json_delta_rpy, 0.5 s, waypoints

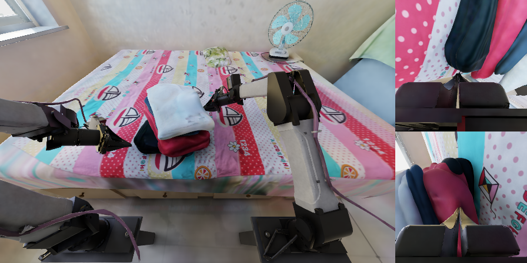R 512 -25 57, 20 88 -43, -12 -41 -90, 0. L 274 279 70, 46 -60 -65, 43 -49 76, 0. Camera -10 0 468, 66 0 -75, 0 -100 0

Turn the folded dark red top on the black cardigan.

{"right": {"position": {"x": -41.4, "y": -53.8, "z": 38.2}, "rotation": {"roll": -2.1, "pitch": -1.6, "yaw": -2.5}}, "left": {"position": {"x": 62.8, "y": 44.5, "z": 25.2}, "rotation": {"roll": -5.3, "pitch": -6.2, "yaw": -6.5}}}
